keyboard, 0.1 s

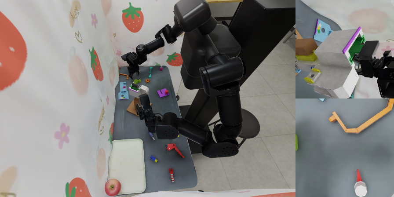R -116 897 846, 2 100 4, 76 -4 65, 52. L -43 737 450, -30 52 80, 94 0 35, 24. Camera 956, 0 83 56, 100 0 0

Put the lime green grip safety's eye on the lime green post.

R> x1
